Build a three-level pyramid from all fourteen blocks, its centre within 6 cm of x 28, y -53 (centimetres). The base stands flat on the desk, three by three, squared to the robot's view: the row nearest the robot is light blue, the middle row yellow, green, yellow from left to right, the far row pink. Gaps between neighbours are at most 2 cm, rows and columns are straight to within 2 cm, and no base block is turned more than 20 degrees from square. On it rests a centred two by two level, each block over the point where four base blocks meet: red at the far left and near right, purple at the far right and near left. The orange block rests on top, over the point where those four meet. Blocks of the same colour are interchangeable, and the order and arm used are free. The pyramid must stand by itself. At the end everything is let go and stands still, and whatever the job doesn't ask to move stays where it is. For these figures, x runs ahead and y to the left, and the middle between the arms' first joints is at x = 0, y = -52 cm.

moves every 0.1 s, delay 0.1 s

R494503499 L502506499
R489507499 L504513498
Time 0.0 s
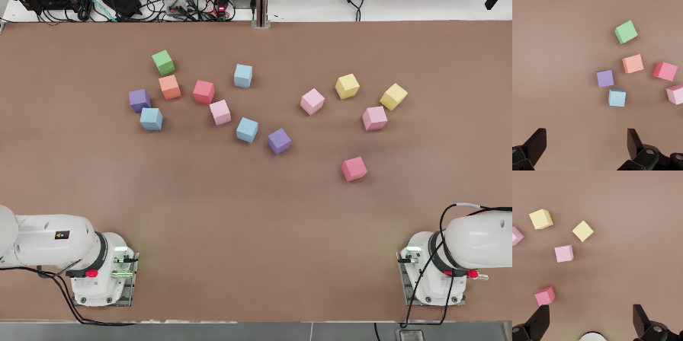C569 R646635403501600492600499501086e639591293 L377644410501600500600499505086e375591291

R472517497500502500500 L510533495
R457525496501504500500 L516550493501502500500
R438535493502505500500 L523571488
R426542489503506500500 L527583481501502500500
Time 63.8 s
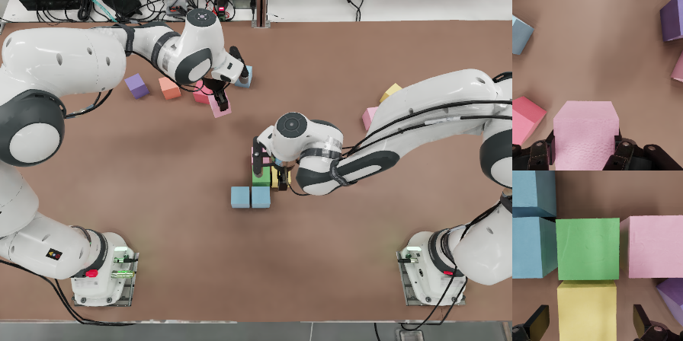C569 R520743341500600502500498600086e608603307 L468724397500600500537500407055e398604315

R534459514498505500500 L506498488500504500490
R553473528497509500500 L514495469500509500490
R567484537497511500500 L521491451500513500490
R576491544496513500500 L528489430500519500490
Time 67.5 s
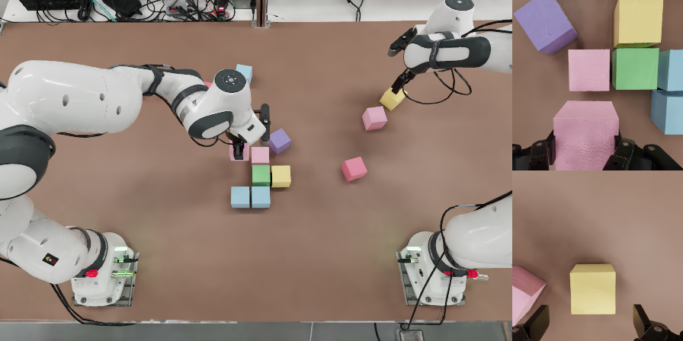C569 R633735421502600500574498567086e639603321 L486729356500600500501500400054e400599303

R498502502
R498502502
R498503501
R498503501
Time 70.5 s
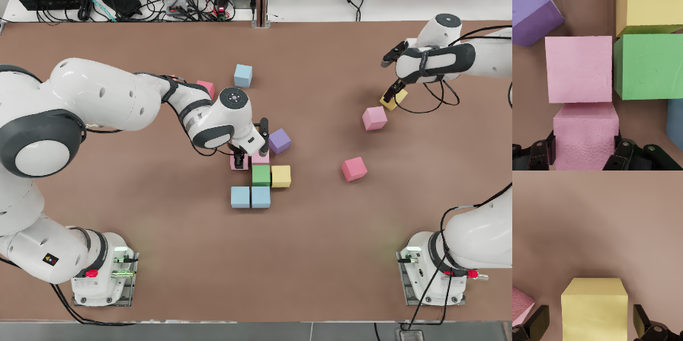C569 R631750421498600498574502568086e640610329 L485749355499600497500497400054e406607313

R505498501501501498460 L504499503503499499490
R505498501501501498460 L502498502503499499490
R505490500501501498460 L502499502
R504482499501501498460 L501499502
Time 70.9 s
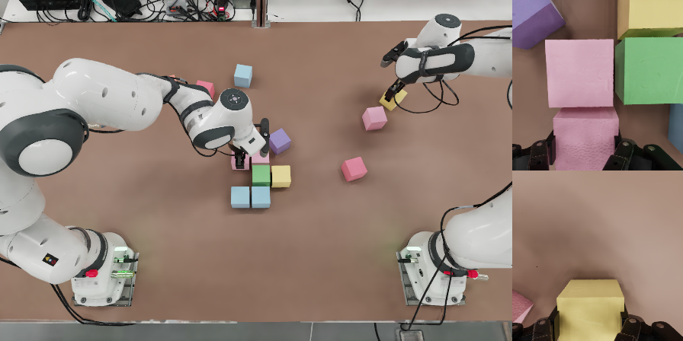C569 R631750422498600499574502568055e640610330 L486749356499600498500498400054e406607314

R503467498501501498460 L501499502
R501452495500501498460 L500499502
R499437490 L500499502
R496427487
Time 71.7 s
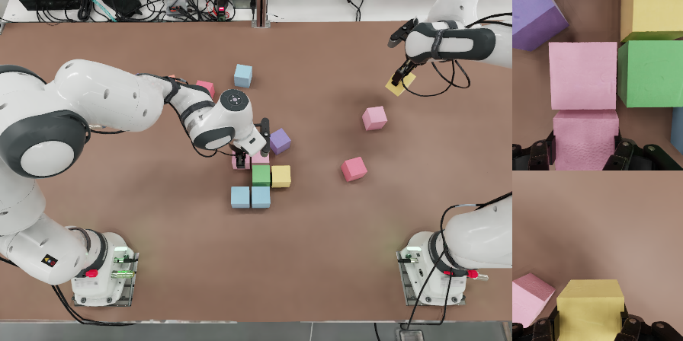C569 R627725423498600501573501568055e639602319 L486749356500600499501499400054e407607313

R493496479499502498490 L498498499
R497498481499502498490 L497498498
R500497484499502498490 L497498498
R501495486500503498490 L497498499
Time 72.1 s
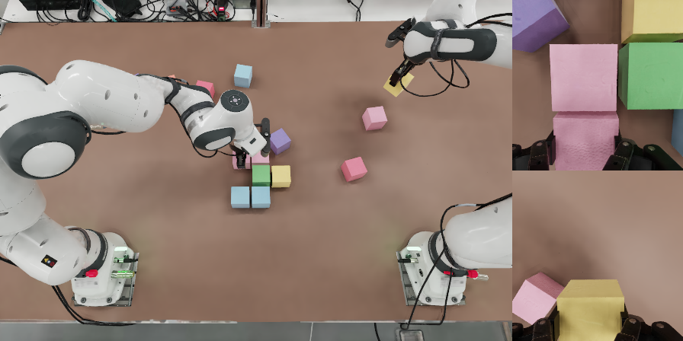C569 R625726421498600500573502569055e638601317 L487749356500600500501500400054e407607313

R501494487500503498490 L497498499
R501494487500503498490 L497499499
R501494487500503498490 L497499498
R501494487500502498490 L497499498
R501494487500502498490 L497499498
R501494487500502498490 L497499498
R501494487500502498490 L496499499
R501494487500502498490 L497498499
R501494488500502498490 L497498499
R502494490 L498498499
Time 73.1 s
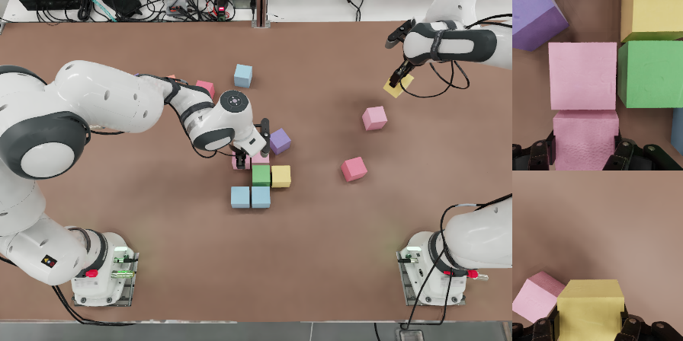C569 R625725420499600499574502568055e638600316 L486749356500600500501500400054e407607313

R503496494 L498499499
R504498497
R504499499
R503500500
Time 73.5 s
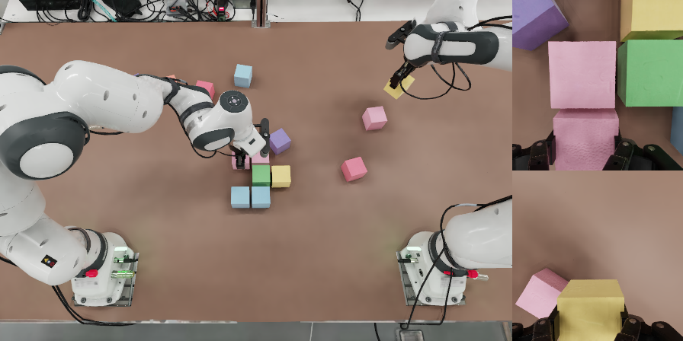C569 R625724418499600499574501567055e637599314 L486749356500600500501500400054e407607312

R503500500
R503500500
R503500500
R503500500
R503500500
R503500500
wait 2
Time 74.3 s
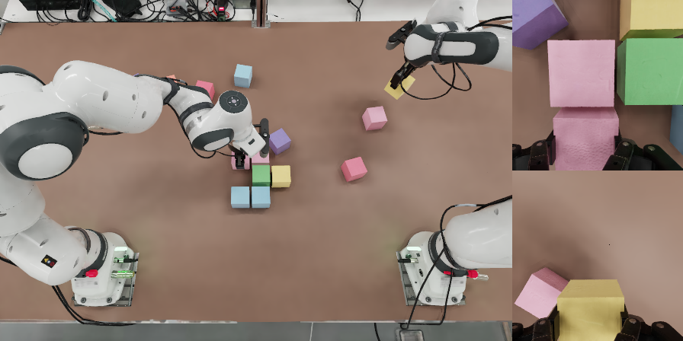C569 R625724418499600499574501567055e637599314 L486749356500600500501500400054e407606312

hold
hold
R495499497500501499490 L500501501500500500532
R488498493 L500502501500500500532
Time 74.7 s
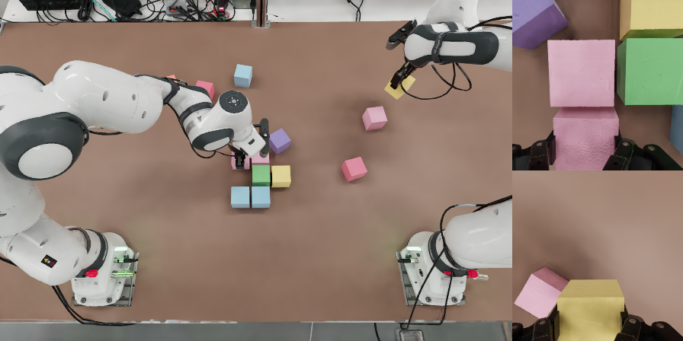C569 R625724418499600499574501567055e637599314 L486749356500600500501500400054e407606312

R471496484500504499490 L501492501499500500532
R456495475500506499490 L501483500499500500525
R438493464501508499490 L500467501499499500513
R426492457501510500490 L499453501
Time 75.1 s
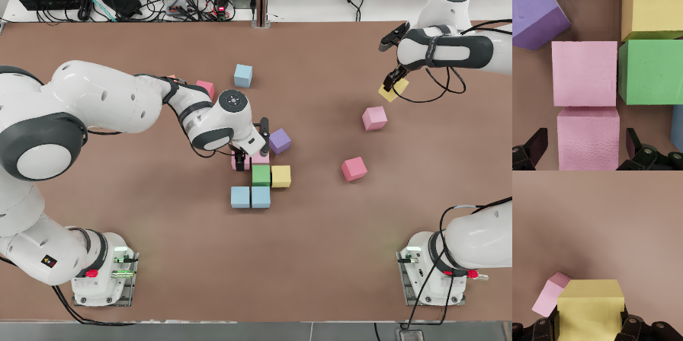C569 R614724412500600499579501562055e634597311 L486746357500600502501502400086e406605310

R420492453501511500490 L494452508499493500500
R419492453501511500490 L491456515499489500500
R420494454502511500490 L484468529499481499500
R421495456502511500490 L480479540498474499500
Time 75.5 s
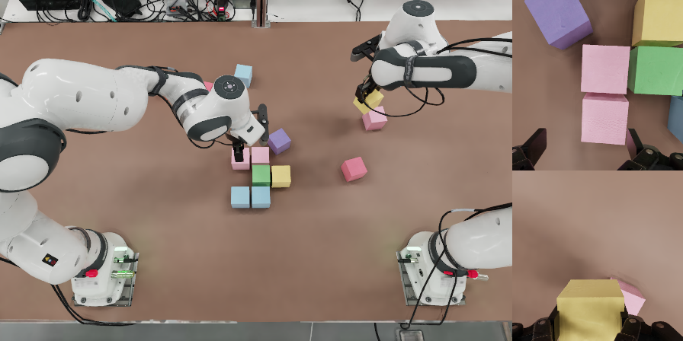C569 R588721397500600498585501552055e629595304 L483733363500600505511505401086e401601306

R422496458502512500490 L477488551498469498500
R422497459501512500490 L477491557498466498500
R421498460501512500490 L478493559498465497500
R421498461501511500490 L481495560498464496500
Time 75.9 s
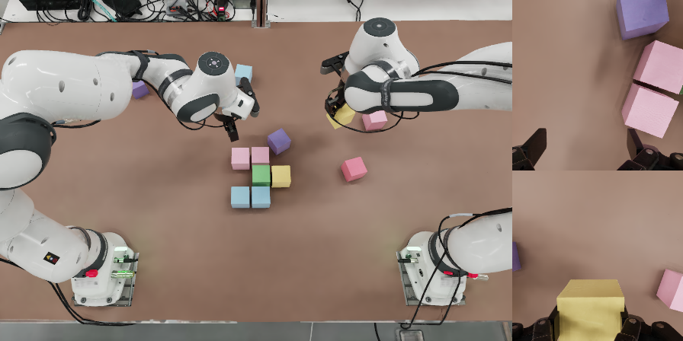C569 R563720382500600499592500540055e624594299 L473728380500600509543508410086e398600307

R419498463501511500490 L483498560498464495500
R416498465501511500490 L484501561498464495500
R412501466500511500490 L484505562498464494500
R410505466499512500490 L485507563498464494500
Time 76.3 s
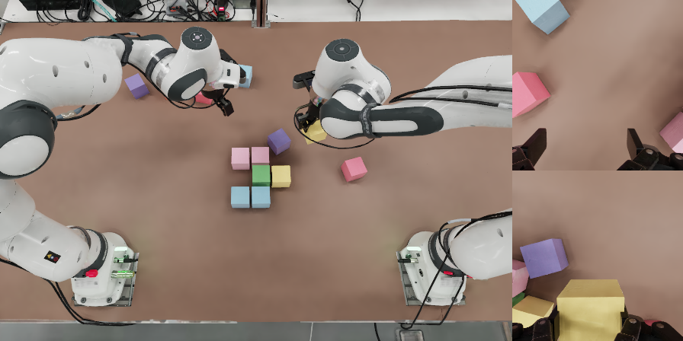C569 R540718367500600502596499528055e619595298 L464725399501599513573508432086e397602311

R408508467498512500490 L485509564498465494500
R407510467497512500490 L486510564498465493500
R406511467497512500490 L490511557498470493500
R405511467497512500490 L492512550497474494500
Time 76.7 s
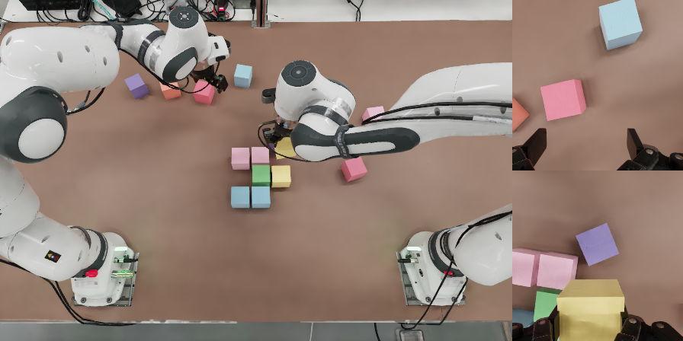C569 R516718353500600502599500515055e610599300 L456724418501599517593505463086e397606317

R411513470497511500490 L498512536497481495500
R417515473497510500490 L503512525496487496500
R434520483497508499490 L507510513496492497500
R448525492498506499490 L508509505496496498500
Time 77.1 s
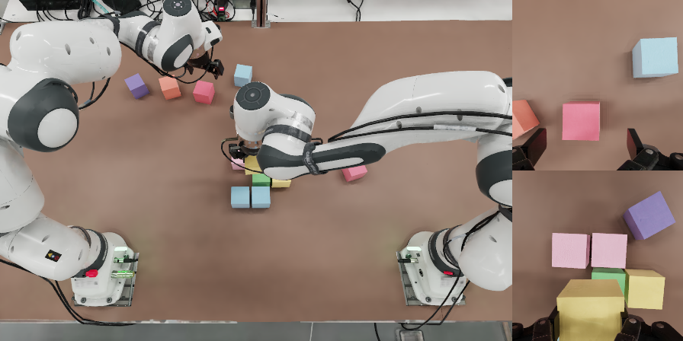C569 R493720340499600501600501505055e599606304 L453725427502598518598502478086e398609322

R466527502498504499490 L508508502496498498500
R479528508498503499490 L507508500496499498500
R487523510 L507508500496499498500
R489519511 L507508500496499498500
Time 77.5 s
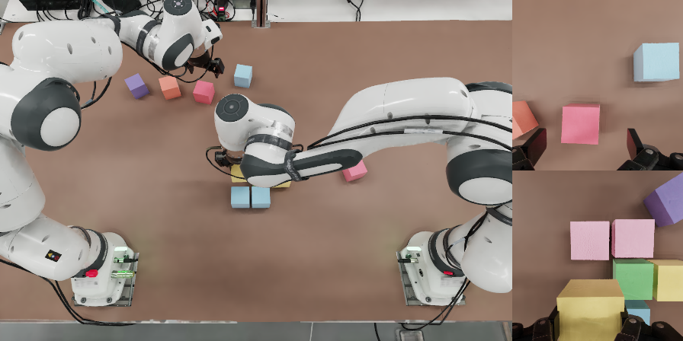C569 R488726338500600500600500502055e593611306 L453726427502598518598502479086e398610322

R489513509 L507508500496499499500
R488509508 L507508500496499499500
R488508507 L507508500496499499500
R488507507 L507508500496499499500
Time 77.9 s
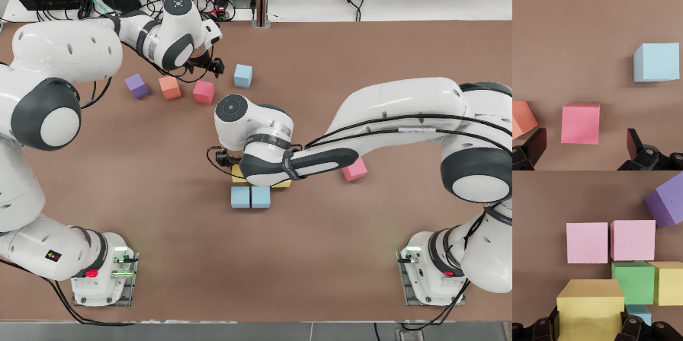C569 R488728339501600500600499501055e592612307 L453726427502598518598502480086e398610322

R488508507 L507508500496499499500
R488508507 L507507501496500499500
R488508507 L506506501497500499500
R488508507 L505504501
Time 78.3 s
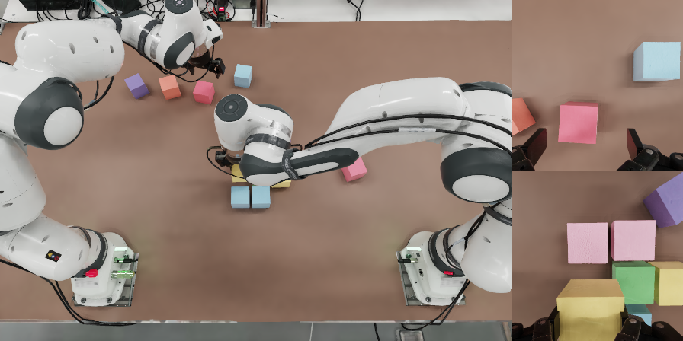C569 R488728339501600500600499501055e592613308 L454727427502599515598501481086e399611323

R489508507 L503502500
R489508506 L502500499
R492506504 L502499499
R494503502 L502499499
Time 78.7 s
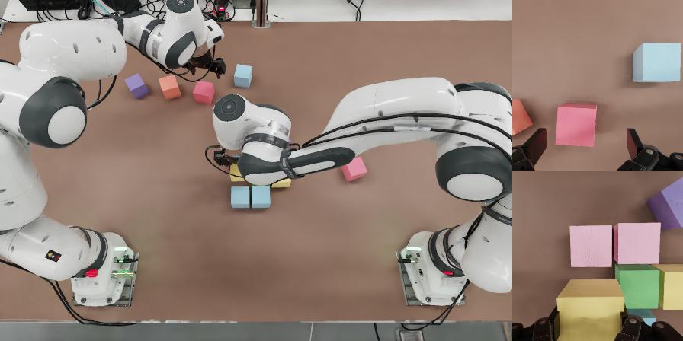C569 R486729340500600500600500501055e591614308 L455728428502599515598501482086e399612324

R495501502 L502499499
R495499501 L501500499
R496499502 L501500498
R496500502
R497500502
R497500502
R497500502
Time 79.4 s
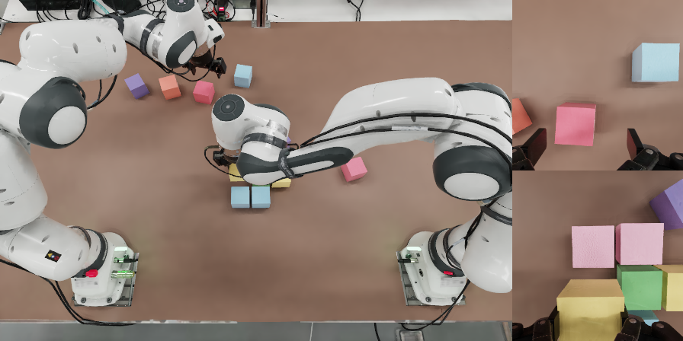C569 R486729340500600500600500501055e590614309 L455727428502599514598500482086e399612324

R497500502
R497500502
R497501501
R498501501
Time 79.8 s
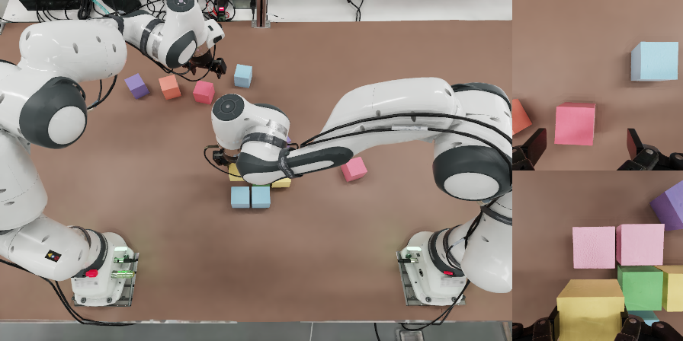C569 R485729340500600500600500501055e590615309 L455727427503599514598500481086e399612324

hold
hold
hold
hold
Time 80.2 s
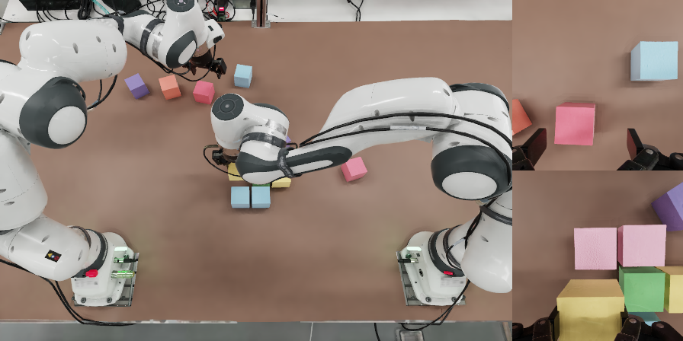C569 R485730341500600500600500501055e590616309 L455727427503599514598500480086e399612324

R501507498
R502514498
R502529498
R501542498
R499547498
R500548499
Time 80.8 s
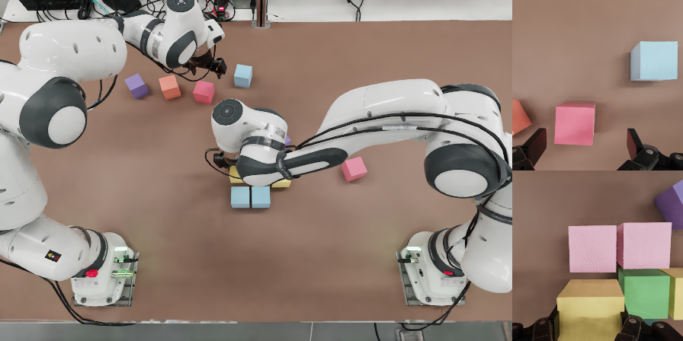C569 R485739340501600499600499501055e588619311 L455727427503599514598500480086e399612324

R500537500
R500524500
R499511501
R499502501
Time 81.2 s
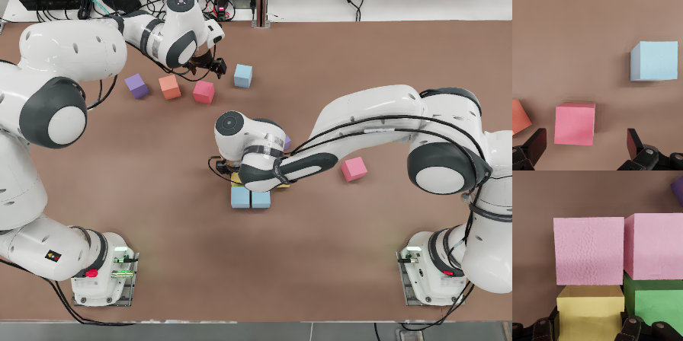C569 R486749340501600498600499501055e585623313 L455727427503599514598500480086e399612324

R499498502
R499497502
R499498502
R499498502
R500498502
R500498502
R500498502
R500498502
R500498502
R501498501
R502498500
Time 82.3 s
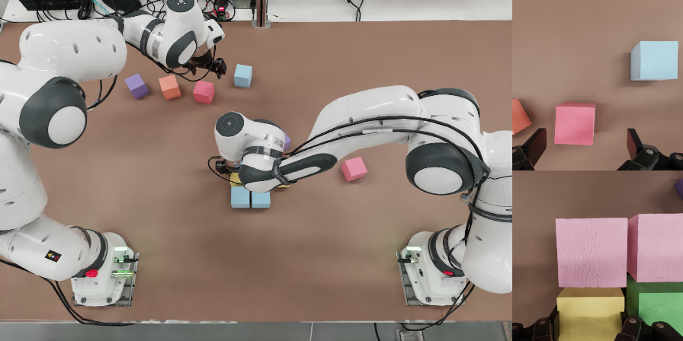C569 R485749340500600499600500501055e584624313 L455727427503599514598500480086e399612324

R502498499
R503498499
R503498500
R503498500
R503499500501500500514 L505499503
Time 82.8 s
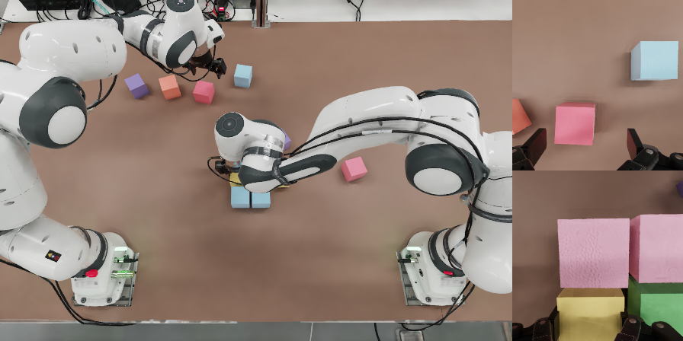C569 R485749340500600499600500501055e584624313 L455727427503599514598500480086e399612324

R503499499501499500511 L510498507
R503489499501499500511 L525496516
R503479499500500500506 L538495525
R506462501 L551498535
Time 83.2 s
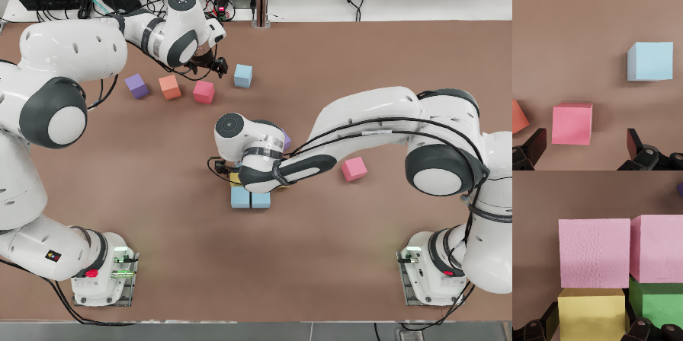C569 R484749340500600500600500501066e585623312 L459725428503599514598500479086e401614326

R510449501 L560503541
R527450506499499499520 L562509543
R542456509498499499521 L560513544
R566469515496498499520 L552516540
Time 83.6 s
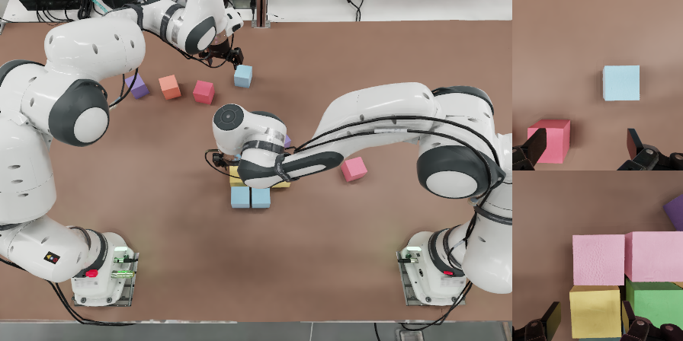C569 R485736345499600504600501501078e589617311 L474724436504599513598499478086e407624331

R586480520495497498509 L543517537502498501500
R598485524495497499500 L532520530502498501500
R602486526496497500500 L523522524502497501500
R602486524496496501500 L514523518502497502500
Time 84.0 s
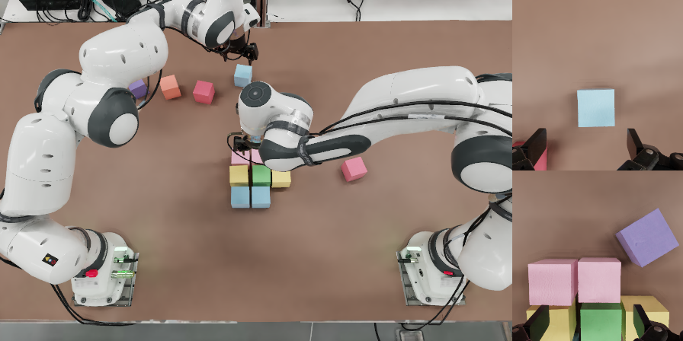C569 R508731357501600503600499503086e601607309 L484728443505599512598498478086e414637337

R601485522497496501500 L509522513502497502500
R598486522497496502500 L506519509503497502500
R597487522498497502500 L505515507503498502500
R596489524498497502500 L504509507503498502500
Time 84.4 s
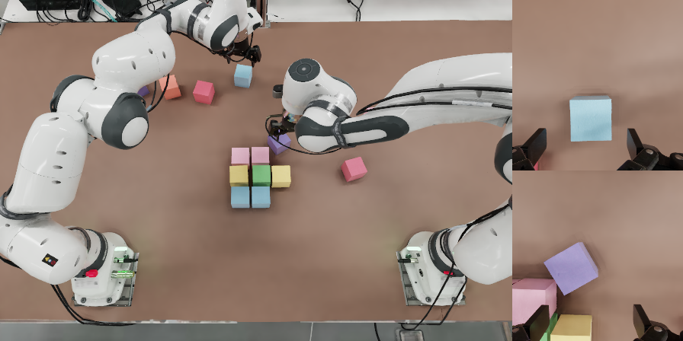C569 R536728368502600501600498507086e614599305 L485734444505599511598498478086e415643339

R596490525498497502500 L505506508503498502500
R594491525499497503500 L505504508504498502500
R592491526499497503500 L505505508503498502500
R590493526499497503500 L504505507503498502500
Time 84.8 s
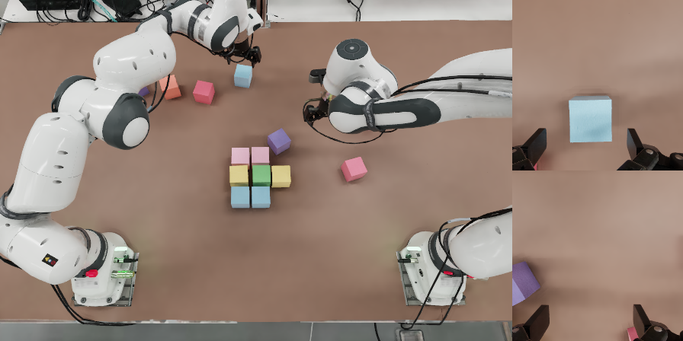C569 R564726381502600501600498510086e623595302 L486734445505599511598498478086e415644339

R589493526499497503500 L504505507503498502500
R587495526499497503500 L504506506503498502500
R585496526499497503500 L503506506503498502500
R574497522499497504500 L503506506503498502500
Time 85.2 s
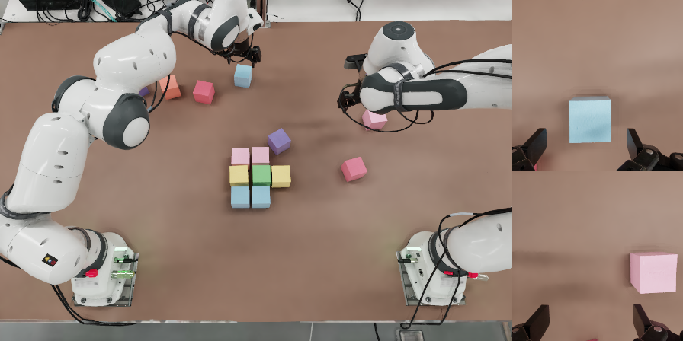C569 R592725393503600500599497512086e629594301 L486734445505599512598498478086e415644340

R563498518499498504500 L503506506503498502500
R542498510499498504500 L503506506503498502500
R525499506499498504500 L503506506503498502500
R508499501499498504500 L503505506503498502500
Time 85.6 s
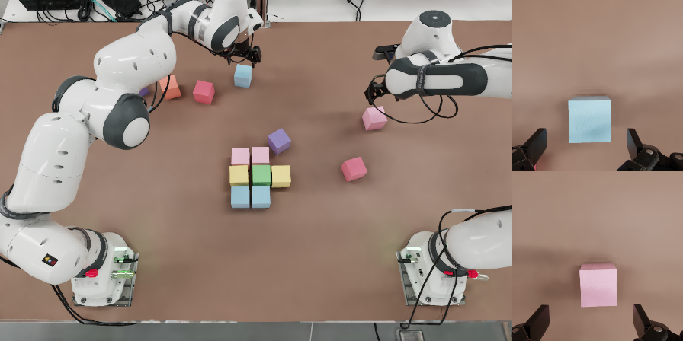C569 R611725399503600500599497514086e632594302 L486734445505599511598498479086e416645340

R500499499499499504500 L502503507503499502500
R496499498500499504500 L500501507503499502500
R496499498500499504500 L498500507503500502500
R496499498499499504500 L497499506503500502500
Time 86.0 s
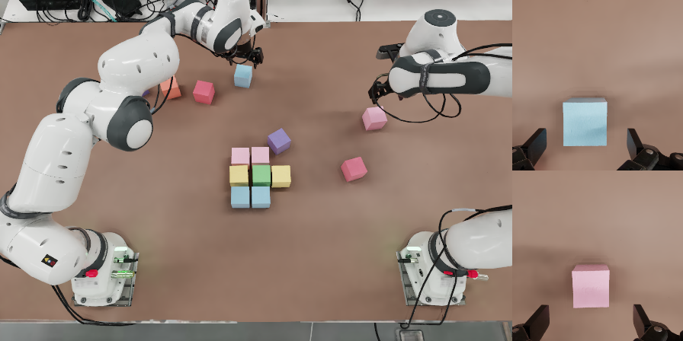C569 R611725399503600501599497514086e633594302 L487735445505599512598498480086e417646340

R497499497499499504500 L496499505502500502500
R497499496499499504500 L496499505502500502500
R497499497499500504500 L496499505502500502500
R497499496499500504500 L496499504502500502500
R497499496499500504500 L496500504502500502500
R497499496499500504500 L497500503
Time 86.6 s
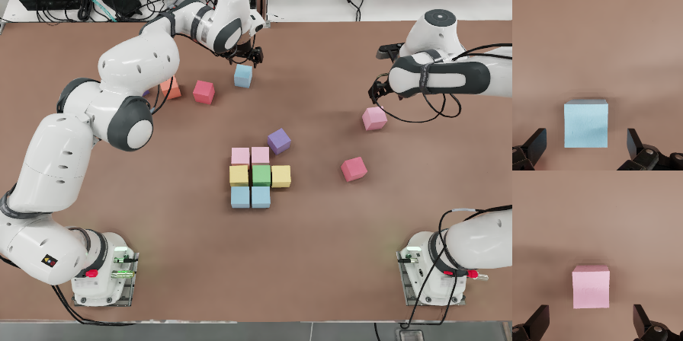C569 R611725399503600501599497515086e633594302 L487735446504599513598498480086e417646340

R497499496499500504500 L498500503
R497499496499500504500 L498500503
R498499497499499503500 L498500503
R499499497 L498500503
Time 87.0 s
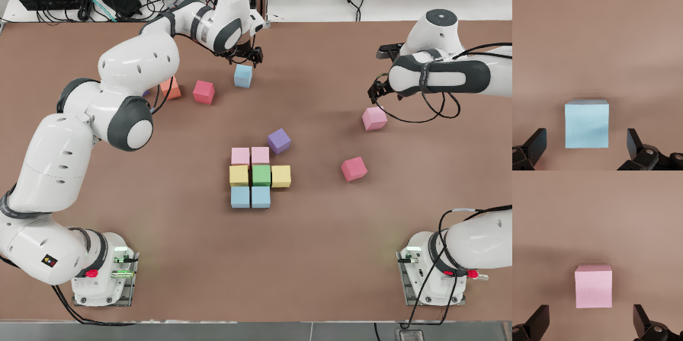C569 R611725399501600500599499515086e633594302 L487735446504599513598499480086e417646340

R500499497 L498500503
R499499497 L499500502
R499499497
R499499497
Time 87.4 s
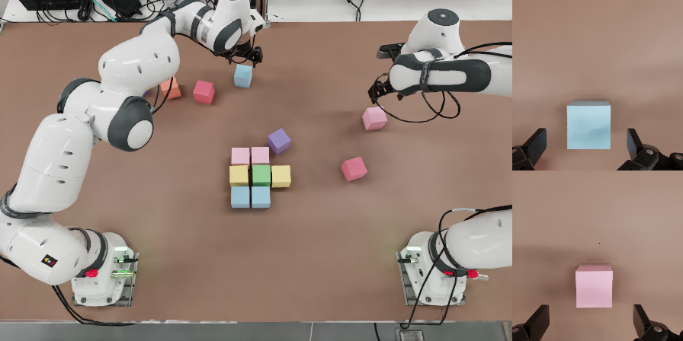C569 R611725399500600500599500515086e633594302 L487735446503599514598500480086e417647340

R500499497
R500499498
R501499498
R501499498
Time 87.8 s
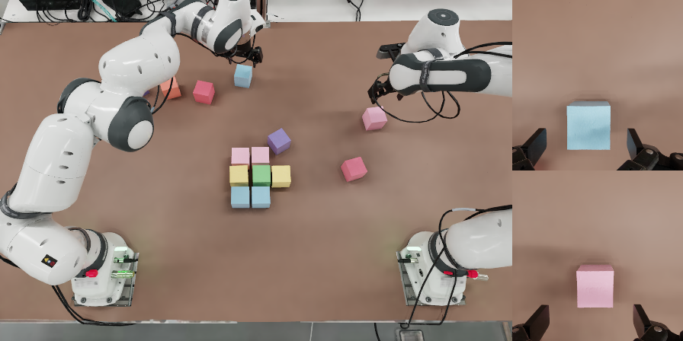C569 R610725399500600500599500515086e633594302 L487735446503599514598500480086e417647340

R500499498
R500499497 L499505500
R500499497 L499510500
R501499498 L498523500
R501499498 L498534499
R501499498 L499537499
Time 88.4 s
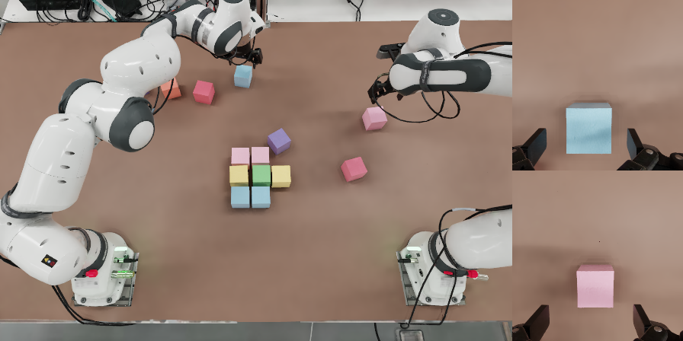C569 R610725399500600500599500515086e633594302 L486740447503599515598500480086e417649340

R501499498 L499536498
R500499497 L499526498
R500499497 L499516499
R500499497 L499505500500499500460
